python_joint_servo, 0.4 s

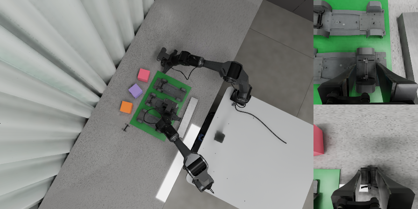R joints 7 116 -94 -1 42 5, 521 -249 13, 51 1 -86, 1 -100 0, 29. L joints -27 113 -93 -30 63 71, 359 0 26, 0 -50 -86, -100 0 0, 39. Camera 364 188 1327, 6 -14 -99, -89 -45 1
right.servo_j([0.119, 2.029, -1.646, -0.014, 0.730, 0.089])
right.gripper.move(0.029)
left.servo_j([-0.472, 1.980, -1.621, -0.532, 1.101, 1.231])
left.gripper.move(0.039)

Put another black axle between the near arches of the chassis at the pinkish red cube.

right.servo_j([0.126, 2.015, -1.678, -0.021, 0.781, 0.100])
right.gripper.move(0.020)
left.servo_j([-0.467, 1.959, -1.644, -0.525, 1.133, 1.209])
left.gripper.move(0.040)
